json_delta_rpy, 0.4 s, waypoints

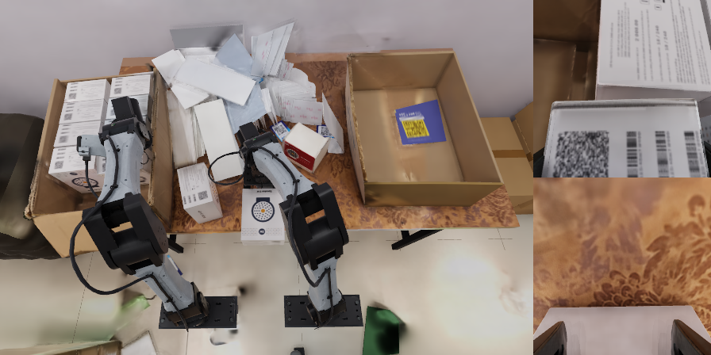R 356 -10 62, 4 1 -100, -2 -100 -1, 62. L 388 413 173, 4 73 -68, 98 12 18, 77. Camera 15 -30 881, 41 1 -91, -1 -100 -1

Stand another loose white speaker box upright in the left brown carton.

{"right": {"position": {"x": -7.7, "y": -1.6, "z": 2.4}, "rotation": {"roll": -0.6, "pitch": 1.3, "yaw": -0.7}}, "left": {"position": {"x": -2.1, "y": -1.7, "z": -9.2}, "rotation": {"roll": 0.1, "pitch": 1.6, "yaw": 0.0}, "grip": 0.37}}
